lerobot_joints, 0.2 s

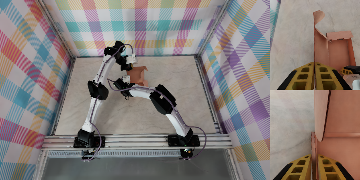R joints 52 132 97 -24 31 40, 403 67 37, 66 2 -75, 5 -100 1, 9. L joints -21 152 166 -81 32 62, 495 26 162, 11 -60 -79, -99 -5 -11, 1. Camera -162 0 963, 50 0 -86, -1 -100 -1
{"right_j1.pos": 51.8, "right_j2.pos": 132.0, "right_j3.pos": 96.6, "right_j4.pos": -23.9, "right_j5.pos": 30.7, "right_j6.pos": 39.9, "right_grip.pos": 9, "left_j1.pos": -20.6, "left_j2.pos": 151.9, "left_j3.pos": 165.8, "left_j4.pos": -81.1, "left_j5.pos": 31.7, "left_j6.pos": 62.2, "left_grip.pos": 1}

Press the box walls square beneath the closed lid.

{"right_j1.pos": 52.1, "right_j2.pos": 132.6, "right_j3.pos": 96.2, "right_j4.pos": -23.0, "right_j5.pos": 31.2, "right_j6.pos": 39.8, "right_grip.pos": 8, "left_j1.pos": -20.6, "left_j2.pos": 151.9, "left_j3.pos": 165.8, "left_j4.pos": -81.1, "left_j5.pos": 31.7, "left_j6.pos": 62.2, "left_grip.pos": 0}
